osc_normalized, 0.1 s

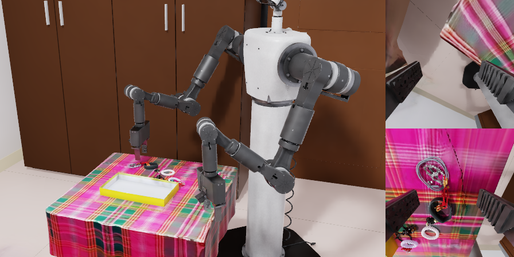R 558 -202 55, 0 0 -100, -57 -82 1, 80. L 469 445 90, -5 3 -100, 4 -100 -3, 80. Camera 989 1678 878, -32 -88 -34, -94 34 0

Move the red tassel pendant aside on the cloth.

[0.002, 0.007, -0.012, 0.000, -0.003, -0.015, -0.05, 0.000, 0.000, 0.000, 0.000, 0.000, 0.000, -1.00]
